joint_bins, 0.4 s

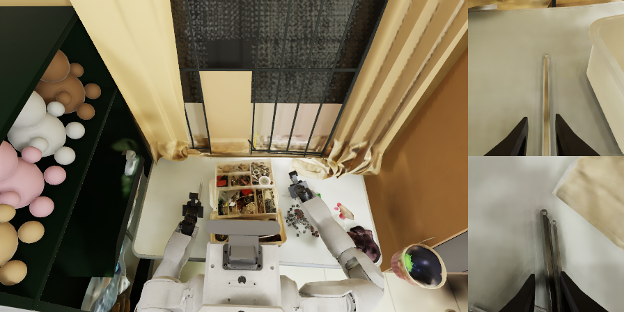R joints -17 -41 36 85 -37 -37 -8, 659 -294 19, 68 7 -73, 32 -92 21, 22. L joints -16 24 -11 -112 23 33 -17, 528 240 82, 86 -1 -52, -6 -99 -9, 24. Camera -89 -1 1424, 56 3 -83, 2 -100 -2

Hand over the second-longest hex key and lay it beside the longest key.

128 128 129 128 129 130 127 21 128 128 128 128 128 128 128 69
